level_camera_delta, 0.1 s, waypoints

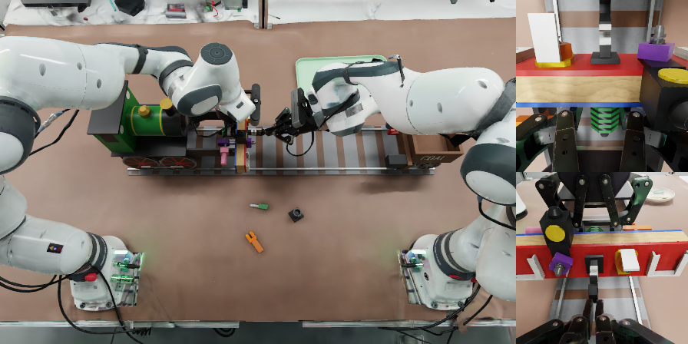R 30 900 481, -81 58 2, 1 -1 100, 4. L -92 889 482, 2 100 0, -1 0 -100, 40. Camera 1039, -1 94 35, 100 1 0

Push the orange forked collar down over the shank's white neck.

R500496498499499502499 L480440470506485505501
